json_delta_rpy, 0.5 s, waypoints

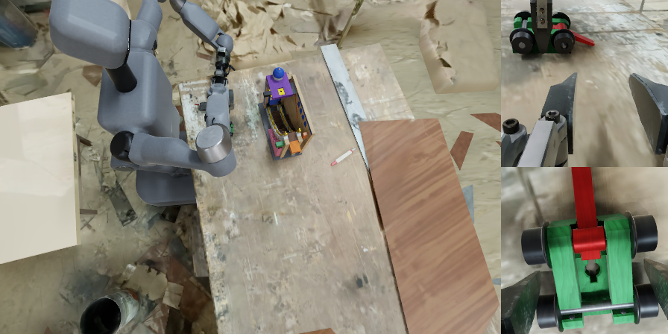R 298 -2 18, 0 0 -100, 1 100 0, 71. L 263 151 56, -19 -95 -25, -98 18 9, 36. Camera 379 -507 1088, 3 26 -96, 100 -8 1

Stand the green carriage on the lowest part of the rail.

{"right": {"rotation": {"roll": 0.1, "pitch": 0.0, "yaw": 0.0}, "grip": 0.02}, "left": {"position": {"x": 0.1, "y": -0.3, "z": 0.1}, "grip": 0.41}}
